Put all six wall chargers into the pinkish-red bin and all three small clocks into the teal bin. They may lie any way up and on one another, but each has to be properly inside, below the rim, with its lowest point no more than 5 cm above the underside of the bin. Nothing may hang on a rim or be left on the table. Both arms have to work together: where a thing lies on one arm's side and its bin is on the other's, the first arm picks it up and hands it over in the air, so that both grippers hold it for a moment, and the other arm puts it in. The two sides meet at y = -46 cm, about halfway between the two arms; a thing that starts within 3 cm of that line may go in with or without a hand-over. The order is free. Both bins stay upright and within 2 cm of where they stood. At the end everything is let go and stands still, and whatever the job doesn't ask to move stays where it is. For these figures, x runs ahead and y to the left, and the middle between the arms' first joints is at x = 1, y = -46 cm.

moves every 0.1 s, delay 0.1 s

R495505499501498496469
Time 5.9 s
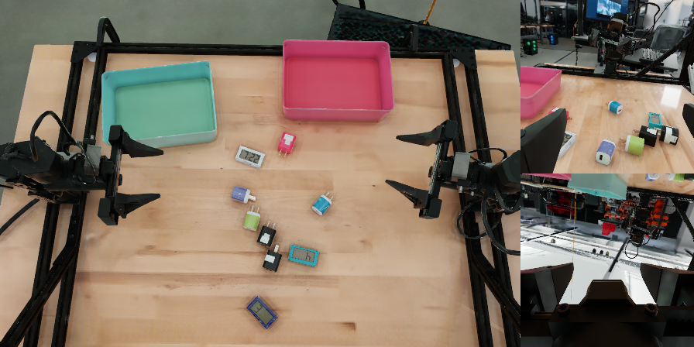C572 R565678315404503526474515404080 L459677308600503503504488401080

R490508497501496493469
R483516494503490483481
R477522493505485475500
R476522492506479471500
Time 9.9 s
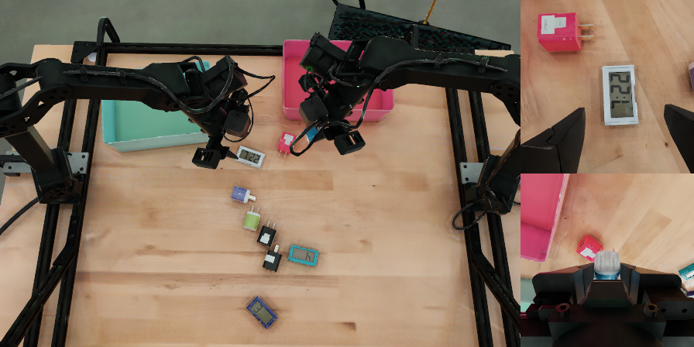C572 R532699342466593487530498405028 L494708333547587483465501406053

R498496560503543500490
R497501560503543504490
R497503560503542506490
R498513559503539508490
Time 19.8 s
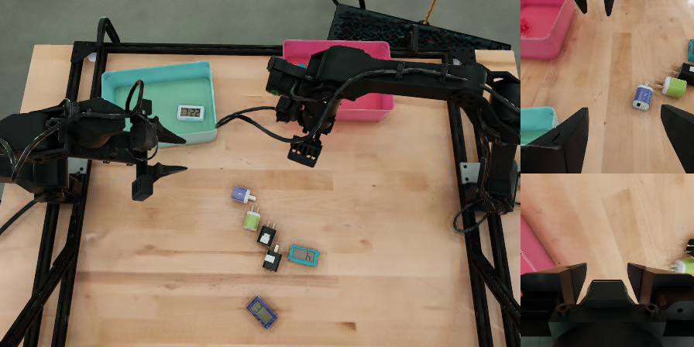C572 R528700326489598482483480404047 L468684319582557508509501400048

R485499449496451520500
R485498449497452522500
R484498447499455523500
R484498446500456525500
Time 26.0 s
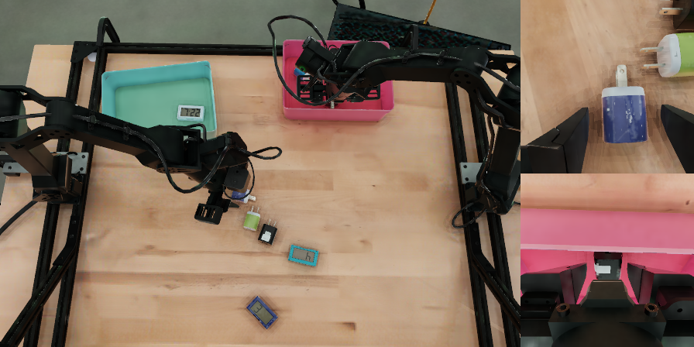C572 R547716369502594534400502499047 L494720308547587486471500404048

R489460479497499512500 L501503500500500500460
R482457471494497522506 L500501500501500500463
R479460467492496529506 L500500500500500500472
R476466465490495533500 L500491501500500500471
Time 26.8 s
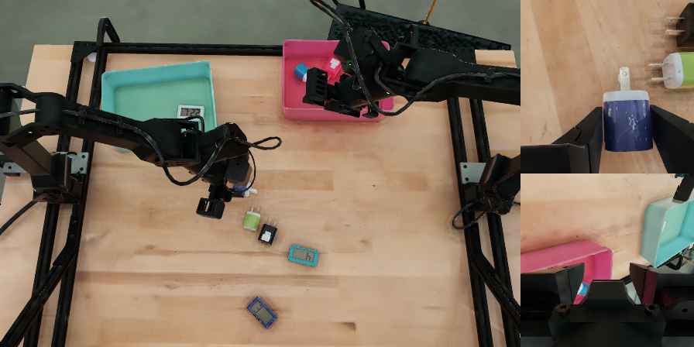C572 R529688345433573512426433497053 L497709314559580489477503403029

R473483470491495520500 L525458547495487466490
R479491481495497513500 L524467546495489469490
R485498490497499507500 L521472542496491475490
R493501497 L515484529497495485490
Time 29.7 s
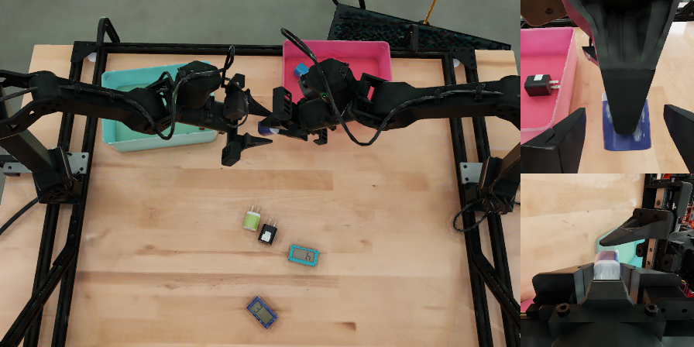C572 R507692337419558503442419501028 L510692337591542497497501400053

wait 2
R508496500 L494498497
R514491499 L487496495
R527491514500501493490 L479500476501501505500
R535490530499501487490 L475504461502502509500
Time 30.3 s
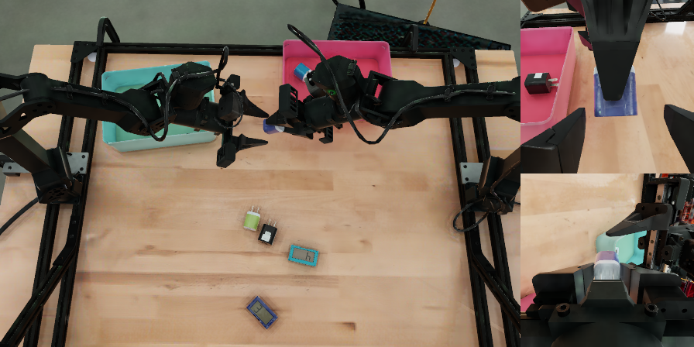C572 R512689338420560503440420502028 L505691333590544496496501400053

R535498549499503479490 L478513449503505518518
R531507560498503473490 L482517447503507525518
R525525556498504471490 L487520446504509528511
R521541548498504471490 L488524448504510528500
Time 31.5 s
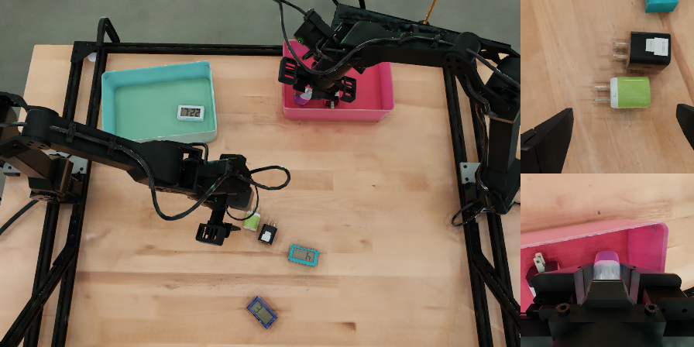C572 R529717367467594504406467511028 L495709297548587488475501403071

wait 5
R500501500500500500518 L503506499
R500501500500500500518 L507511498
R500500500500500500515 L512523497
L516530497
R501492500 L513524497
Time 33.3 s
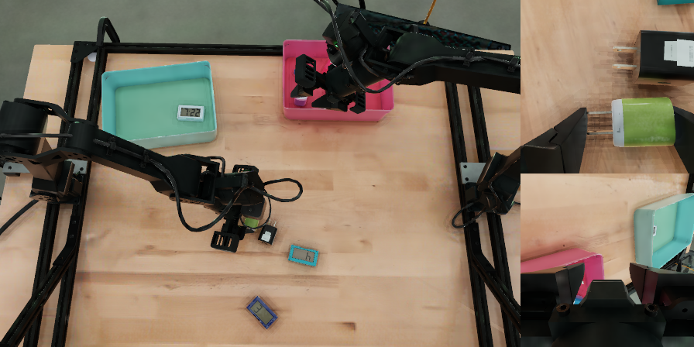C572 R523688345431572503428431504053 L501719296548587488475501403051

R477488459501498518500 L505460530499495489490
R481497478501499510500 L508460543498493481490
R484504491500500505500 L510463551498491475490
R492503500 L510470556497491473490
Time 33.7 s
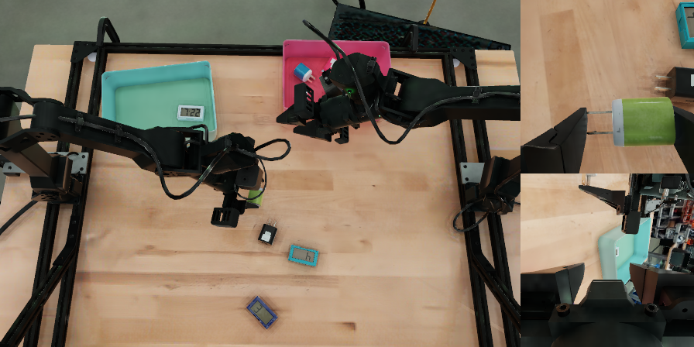C572 R515686335419559503441419501053 L505703311568573492484503401051

R497501500 L510472557497491473490
L509477551497493478490
L508482544497495483490
L505488530498498490490
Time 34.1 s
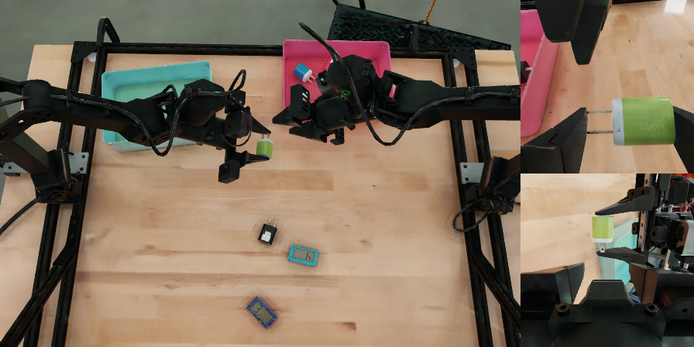C572 R515687335419558503442419502053 L509694332588547497495502400051

L503494519499499495490
L502497508
L501499502
hold
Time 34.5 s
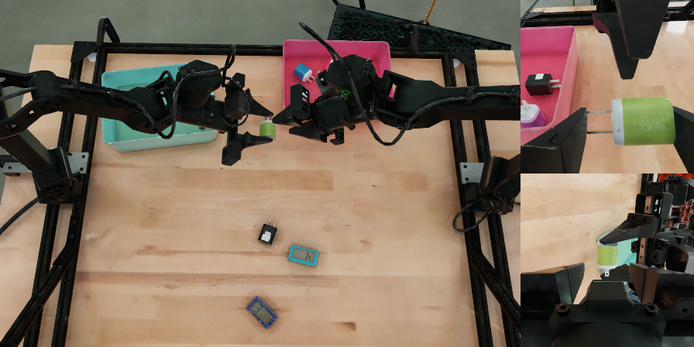C572 R514687335419558503442419502053 L510692337590543497497501400051

hold
hold
hold
R496503500
R492506500
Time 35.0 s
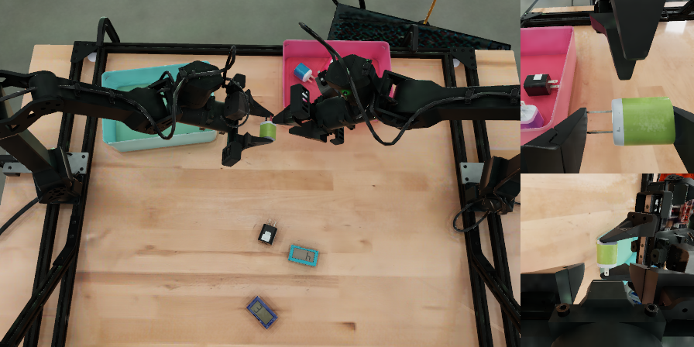C572 R514687335419558503442419502053 L510692336590543497496501400051

R486510500
R481512500
R484510500
R490506500
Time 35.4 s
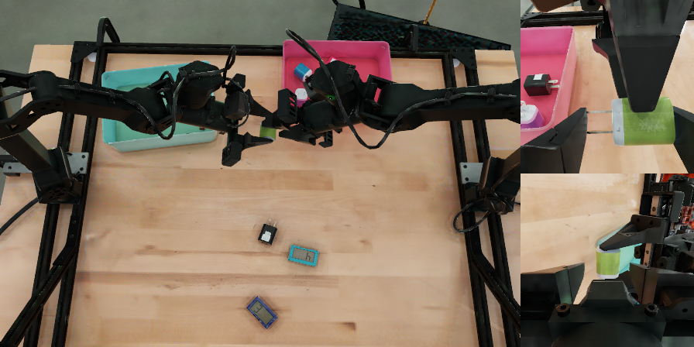C572 R508692334419559503441419501053 L510692337590543497497501400051

R496502500500500501460
R498500501500500501460
R500500500500500500460
R500500500500500500472
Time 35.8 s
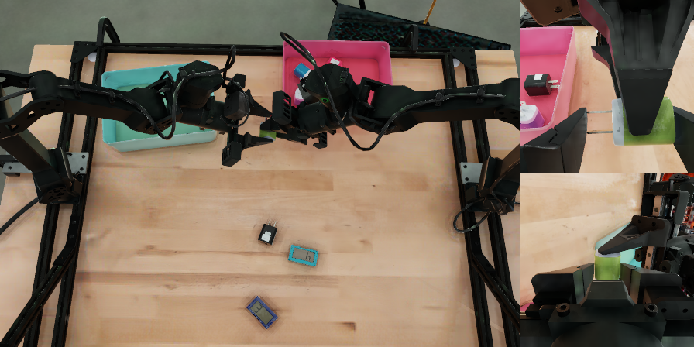C572 R507692335419558503442419501029 L510692337590543497497501400051

R500500500500500500472
R500500500500500500472
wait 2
L500500500500500499525
L499501501500500500525
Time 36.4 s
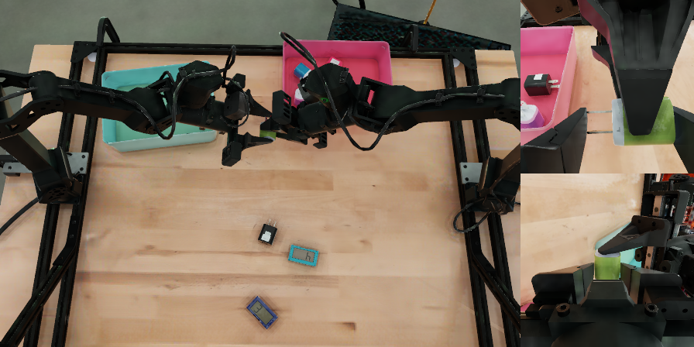C572 R507692335419558503442419501029 L510692337590543497497501400052

L500500501500500500522
L500500500500500500505
hold
hold
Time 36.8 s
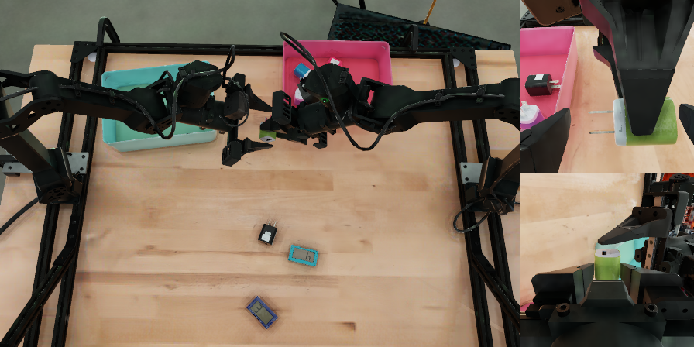C572 R507692335419558503442419501029 L510692337590543498497501400074

hold
R508498503 L494498494
R515496506 L489495488
R530499519494506494490 L486499466502502504478
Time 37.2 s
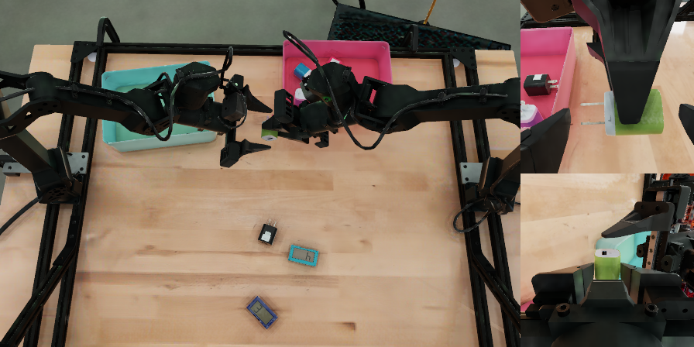C572 R509691335419558502442418502029 L508691335590543497496501400075

R542503532489512488490 L485503446503505507478
R547507541483520482490 L488507431505511512486
R546510542480525479490 L491509429507513515500
R544513541480530478490 L495510425508517517500
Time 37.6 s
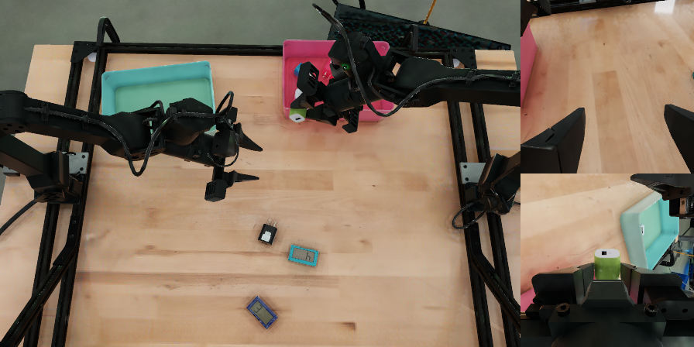C572 R525693348432573506431433528029 L503693313584553490486505401053

R542515541482533478490 L496511426508520518500
R541517541485536478490 L497513428508521518500
R541517541488537478490 L497514427507523518500
R540521542491536479490 L499517427506522517500
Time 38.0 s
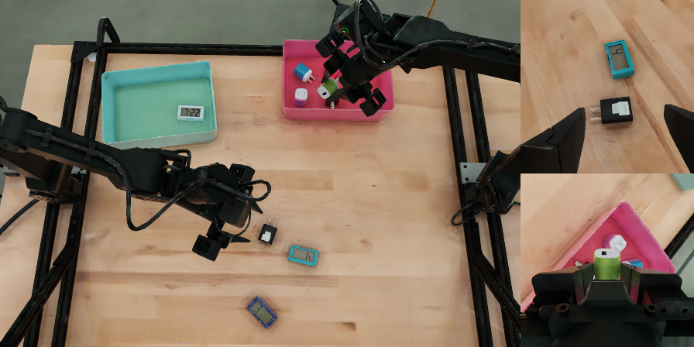C572 R545699366467593513443469576029 L501698279560576475453509412053

R541525543494536481490 L500518428505521515500
R539533542497529485490 L501519438503517511500
R536540540499523488490 L502519448501513508500
R521533525500511494490 L502517468500507505500
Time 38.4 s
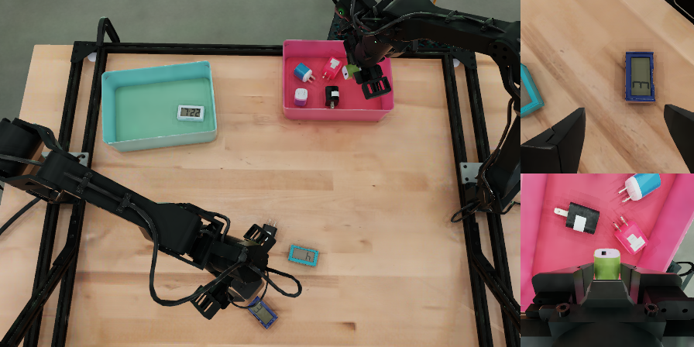C572 R560712382495599516474483595029 L501706254539586467432503427053

R508522511500503498490 L502514482501504503500
R501510502 L502508495
R501503501 L501503498
hold
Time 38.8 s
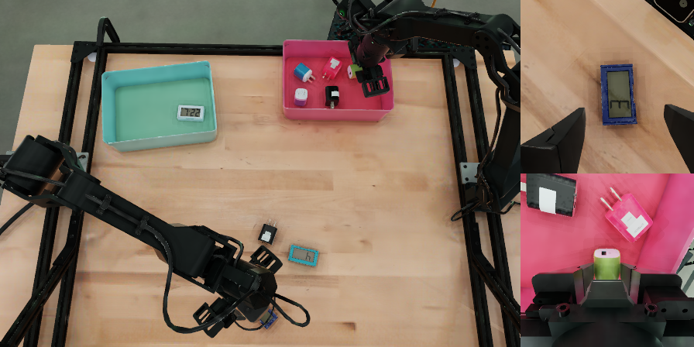C572 R563718385497599516477484596029 L502709250535587466429501429053

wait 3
R500500500500500500517 L502507498
R500501500500500500517 L505513497
R500500500500500500515 L509523493
L513529490499499500500
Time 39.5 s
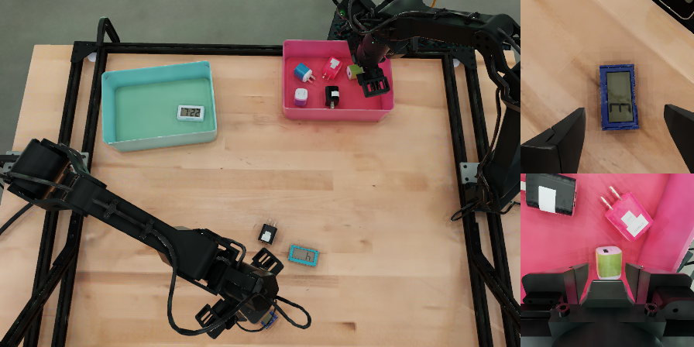C572 R563718385497599516477484596043 L503713248535587466429501430053

R500492498 L511523491
R499484497 L507514494
R497467486499489499500 L503505497500500499460
R495457475498479498500 L501501498500500499460
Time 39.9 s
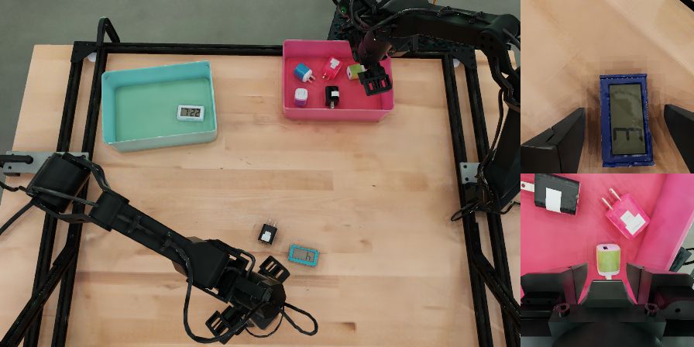C572 R562712384497599516474484595045 L506721246535587465430500429041

R489463460497463498534 L501500500500500500460
R487477450495453497534 L501500500500500500468
R484490448495447498522 L500491500500500500468
R484495449496446500500 L499484501500499500468
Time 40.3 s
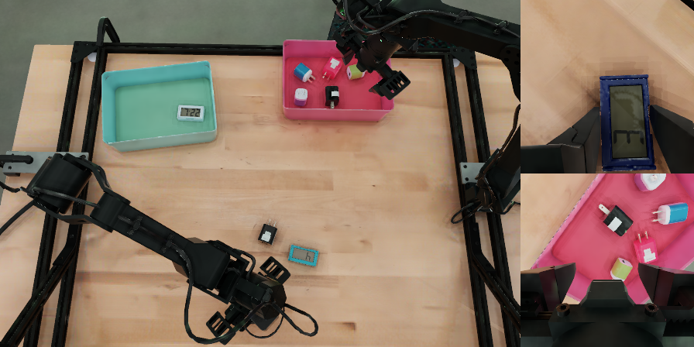C572 R557700366493600506423491563078 L506721246535587465430500429033

R485499453497445502500 L495463508500497501490
R486500454498444503500 L492448514500495502490
R487501456498445506500 L482450533501491503490
R488501457498444507500 L473460550501488504490
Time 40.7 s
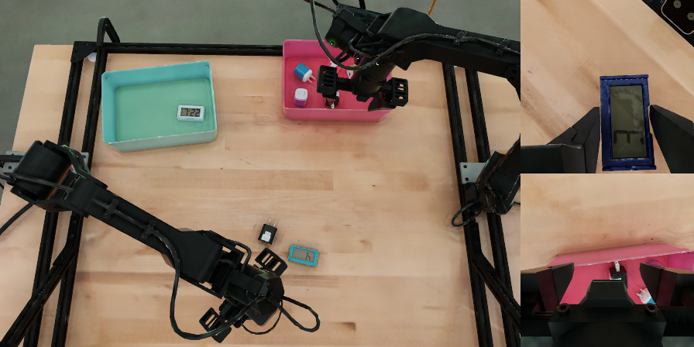C572 R551700347488599493401488492079 L502703252536588468434499425033

R487500458500444509500 L466476561501486505490
R487500458500445511500 L465485563501486505490
R487500459501446514500 L463492564501484505490
R487500459501446515500 L463494564501483504490
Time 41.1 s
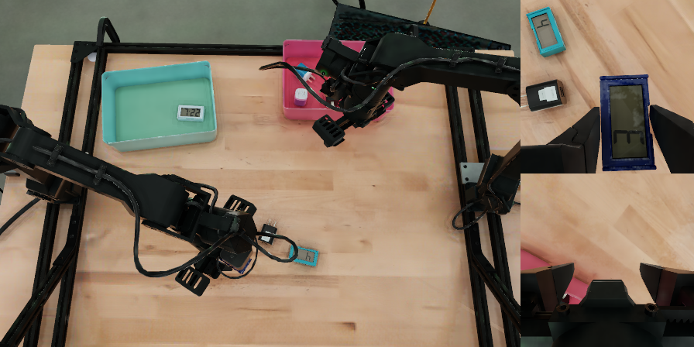C572 R546700331483596480437474427079 L489696277535591477451497413033

R487500459502446517500 L463497565502482504490
R487500458502447518500 L465497565502482504490
R487500457503448521500 L463499565501482504490
R487499456504449522500 L463500565501482503490
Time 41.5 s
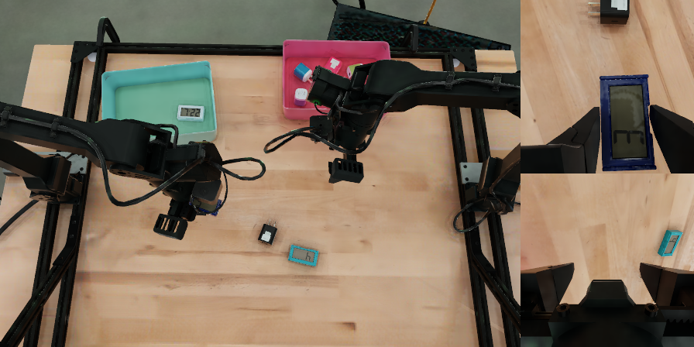C572 R540700315479592467511469406079 L474694304535593489476497403033

R486500455504450524500 L463502564502482502490
R485500453504451525500 L463503564502482502490
R484504450505454526500 L463504564501484501490
R484506449505456527500 L463506564501485501490
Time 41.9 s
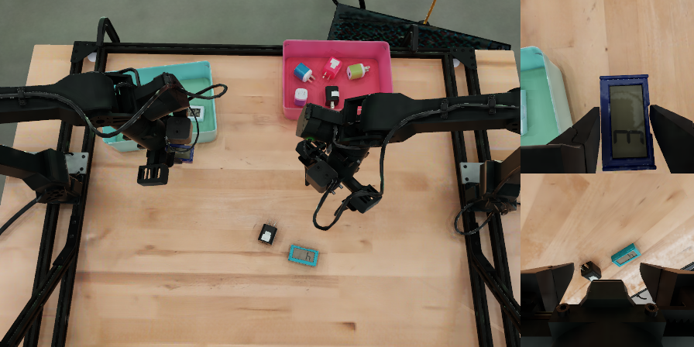C572 R534700296475586455576489436079 L460695330533594499501499400033

R486515455504463523500 L465514562502486500490
R487520463504470520500 L466522561502487500490
R492519478502482513500 L477541544501490500490
R496515488501489508500 L488556529501493500490
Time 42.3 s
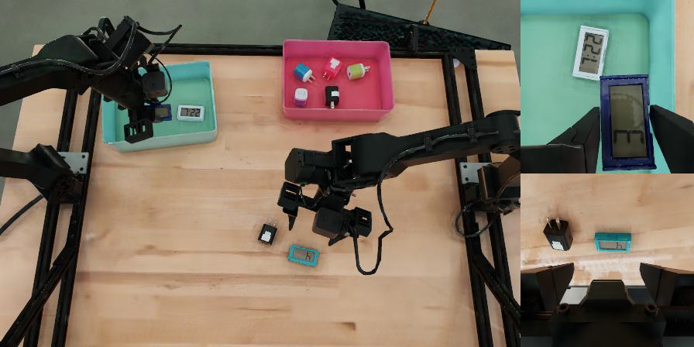C572 R529706282473581448595513471079 L448703351533594506517501401033

R499509497500496503500 L496547512500496500490
R500503498 L499528506
L502511501
L500503500
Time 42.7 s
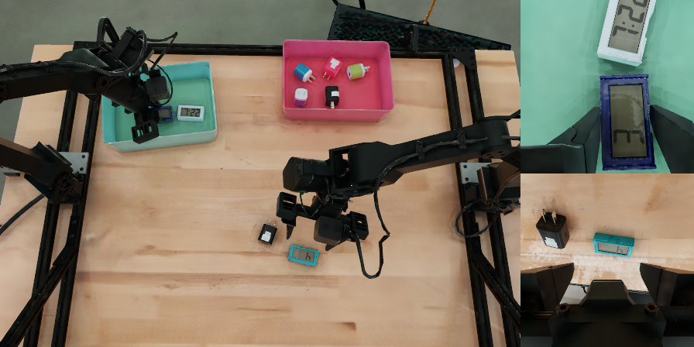C572 R528709280472580447596518478079 L446718356532594508522501402033

hold
hold
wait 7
R500506498502500495500 L500501500500500500517
R499511496503500491500 L500501500500500500517
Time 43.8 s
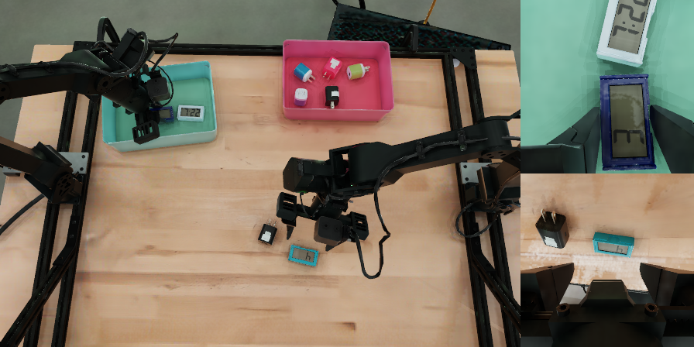C572 R528710280474581447596517478079 L446719356532594508522501402033

R499522490504500486500 L500501500500500500515
R497530486504500484500
R498526487503500489500 L499492499
R498518491501500496500 L498484499
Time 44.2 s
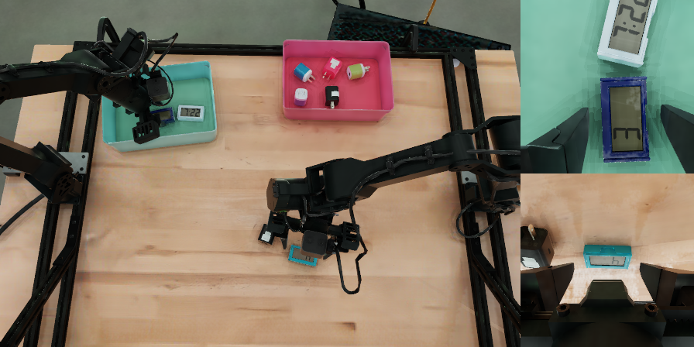C572 R528718276488586451598501478079 L446718356533594508522501402048

R499508496500500500460 L505464495503506497500
R500504499500500500460 L509450490506512494500
R501501501500501500460 L526455480513522490491
R501500501500500500460 L540466473518527487491
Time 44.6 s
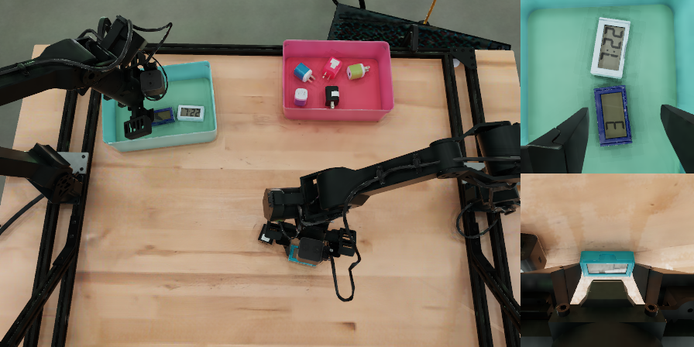C572 R527721274489587451598500478059 L450702352541591510507508401046

R500493502501500500460 L548478470522530485494
R499485503501500500460 L548485472525530485500
R496473517500509501490 L548489473528529485500
R493465531500518503490 L547489473530528485500
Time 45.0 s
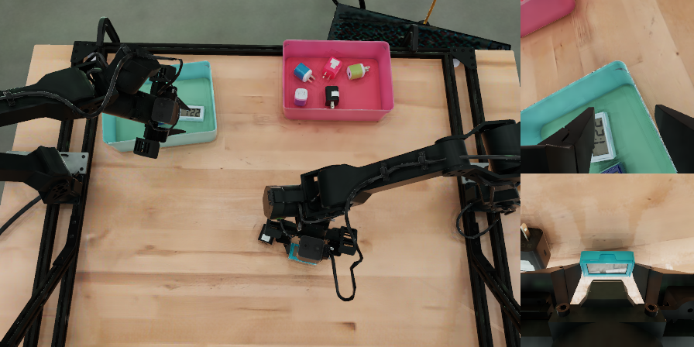C572 R527716276488587452597500475059 L470695340565575515471542414040

R490465543499529505490 L547488473533525486500
R489471548497535507490 L547488473534523487500
R489477549494538509490 L549489473534519488500
R489479549492538510490 L550489473534517488500
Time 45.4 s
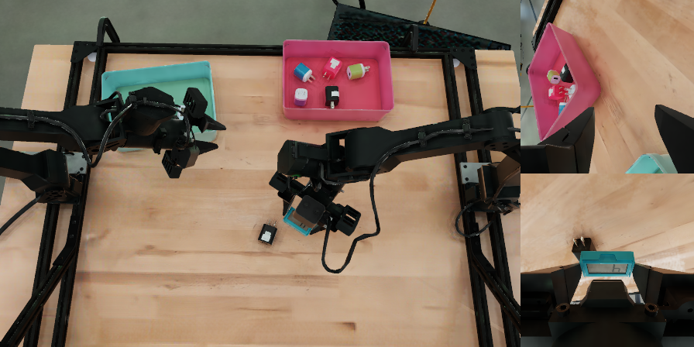C572 R522703295459583462575507435059 L489691329583552519460580455040

R488481551490537510490 L547492477529513490500
R488482552488535511490 L544495485523508492500
R489484548489528510490 L532500492514505495500
R490486543490521509490 L520502498508503497500
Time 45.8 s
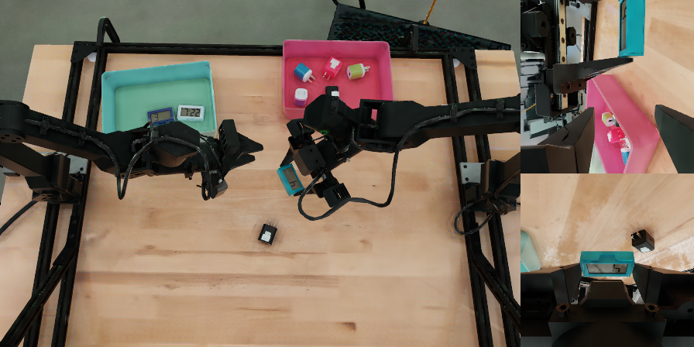C572 R517696315432570478534504406059 L506689322591535522467594491040

R494491529494512506490 L508503502
R497495519497507503490 L503501500
R499499507
R499500503
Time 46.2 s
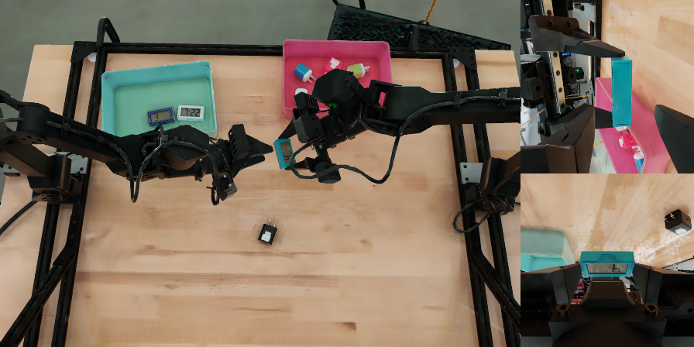C572 R516693324426565483523501403059 L508689322592533522467594493040

hold
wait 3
L505502500
L510503502
L518506504
